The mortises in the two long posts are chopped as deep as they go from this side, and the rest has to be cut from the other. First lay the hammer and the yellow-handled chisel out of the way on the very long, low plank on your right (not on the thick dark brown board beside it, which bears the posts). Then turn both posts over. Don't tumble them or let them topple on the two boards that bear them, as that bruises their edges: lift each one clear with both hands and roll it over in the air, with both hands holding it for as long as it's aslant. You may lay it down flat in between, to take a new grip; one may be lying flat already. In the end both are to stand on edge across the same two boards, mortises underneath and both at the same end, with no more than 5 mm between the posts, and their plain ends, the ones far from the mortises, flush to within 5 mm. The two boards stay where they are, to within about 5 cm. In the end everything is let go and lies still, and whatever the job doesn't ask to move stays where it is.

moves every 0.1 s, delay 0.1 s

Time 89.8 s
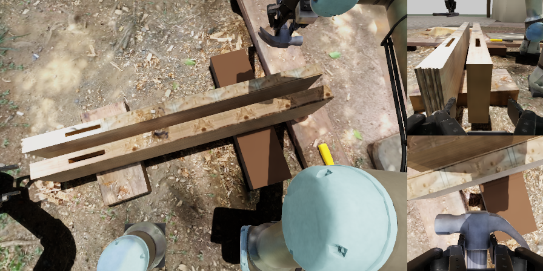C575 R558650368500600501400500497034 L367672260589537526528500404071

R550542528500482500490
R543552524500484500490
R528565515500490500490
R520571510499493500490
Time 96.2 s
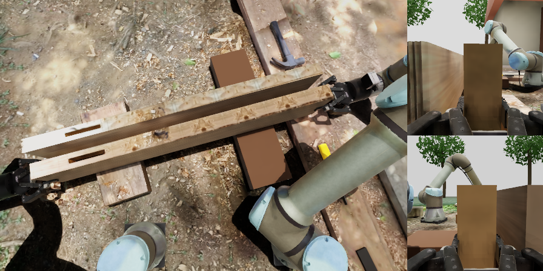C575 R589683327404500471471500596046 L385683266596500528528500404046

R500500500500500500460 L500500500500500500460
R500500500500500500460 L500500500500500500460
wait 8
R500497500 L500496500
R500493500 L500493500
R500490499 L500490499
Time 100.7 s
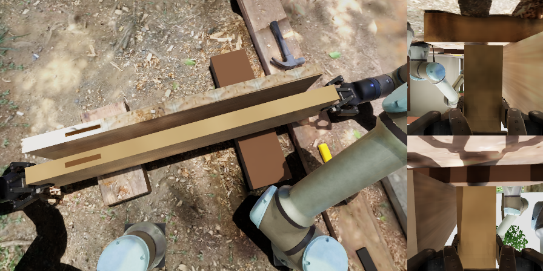C575 R590675323404500472528499404047 L386675263596501529471501596046

R500504500 L500504500
R500504500 L500505500
R500505500 L500506500
R500504500 L500504500
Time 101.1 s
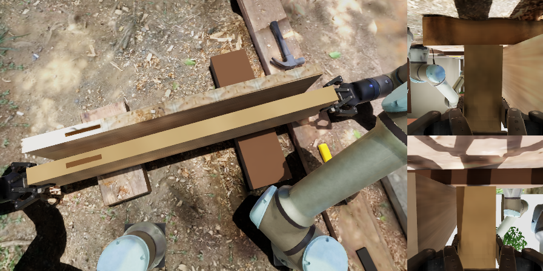C575 R590677323404500472528500404047 L386676263596501529471500596046

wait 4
R501501499 L500501499
R501502499 L500502499
R500503499 L500503499
R500503500 L500503499
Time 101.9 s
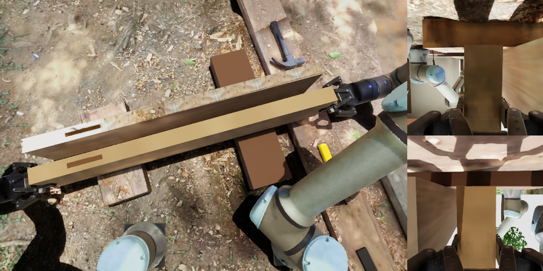C575 R590678323404500472528500404047 L386677263596501529471500596046

R501503500 L500503499
R501503500 L500503499
R501502500 L500504499
R501503499 L500503499
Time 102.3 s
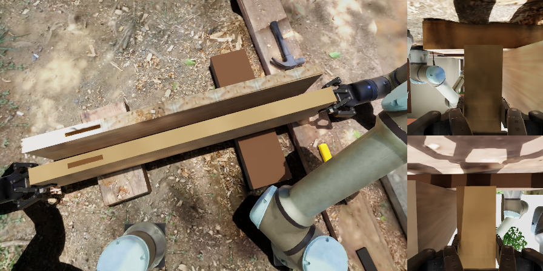C575 R590679323404500472528500404047 L386678263596501529471500596046

R501503499 L500503500
R500503499 L500503500
R500503500 L500504499
R501503500 L500503499
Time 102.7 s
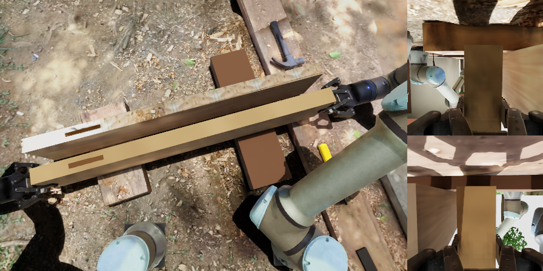C575 R590679323404500472528500404047 L386679263596501529471500596046

R501502500 L500502499
hold
hold
hold
R501500500500500501514 L500501499500500500514
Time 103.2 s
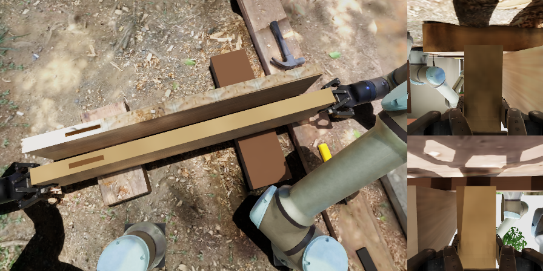C575 R590680323404500472528500404047 L386680263596501529471500596046

R501500500500500501514 L500501499500500500514
R501500500500500501514 L500501499500500500514
R501501499500500500510 L500501499500500499510
R514501503 L487501496
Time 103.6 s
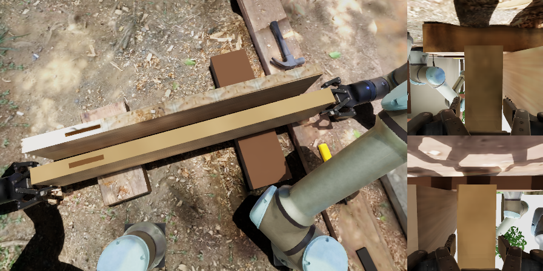C575 R590680323404500472528501404061 L386680263596501529471500596060

R526501506 L475501493
R530501510 L465500491
R524501510 L466500490
R512500515 L472500496
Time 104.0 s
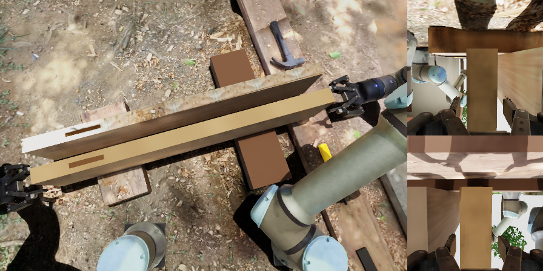C575 R598680326404500472528501404060 L377680261596500529471500596060

R504500519 L479501502
R491499534 L487501514
R484499545499499501500 L490501522
R481499549499499501496 L491501539
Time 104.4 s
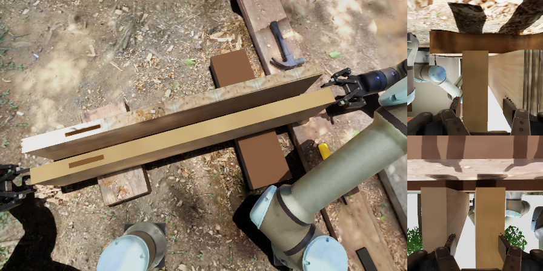C575 R599680335404500472528501404060 L370680262596500529471500596060

R483500545 L490501549500501500500
R490500527 L490501551500501500496
R495501512 L492501544
L495500525
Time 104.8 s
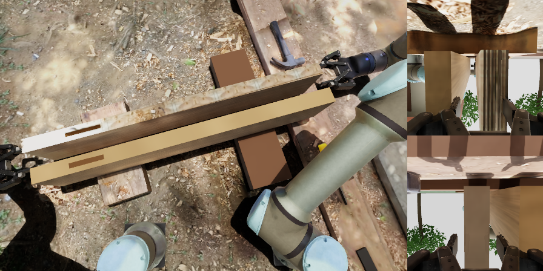C575 R593679349404499472528500404056 L366680278596500528472500596058

L498500511
hold
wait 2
R492500497 L508500501
R485500495 L517499502500501499500
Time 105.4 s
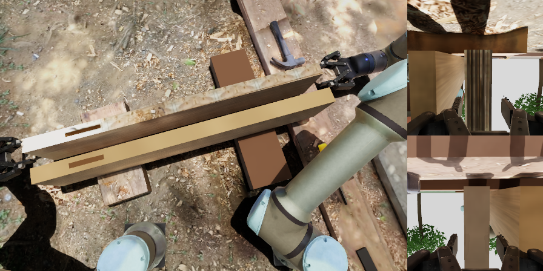C575 R593680349404499472528500404056 L365680283596500528472500596056

R479499494 L523498504
R479498494 L521497505
R482498495 L516498505
R486498496 L513498504
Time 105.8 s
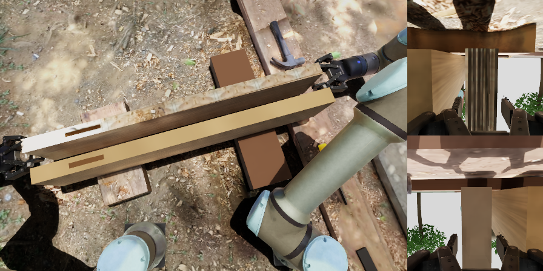C575 R586680346404498472528500404056 L372680284596499528472501596056

R493498499 L507499502
R497498499 L503499501
hold
hold
